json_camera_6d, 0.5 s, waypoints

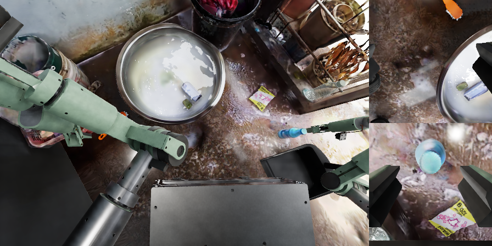R 603 29 723, -8 16 98, -99 13 -10, 52. L -290 -3 482, -5 19 98, -3 -98 18, 75. Camera 896, 8 -17 -98
{"right": {"position": [0.603, 0.029, 0.723], "rotation": [0.142, 0.979, -0.149, -0.987, 0.129, -0.099], "gripper": 0.052}, "left": {"position": [-0.290, -0.003, 0.482], "rotation": [-0.998, 0.024, -0.056, -0.034, -0.982, 0.184], "gripper": 0.075}}

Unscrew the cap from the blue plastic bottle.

{"right": {"position": [0.596, 0.040, 0.792], "rotation": [0.142, 0.978, -0.151, -0.987, 0.128, -0.100], "gripper": 0.053}, "left": {"position": [-0.290, -0.003, 0.481], "rotation": [-0.998, 0.024, -0.056, -0.034, -0.982, 0.184], "gripper": 0.075}}
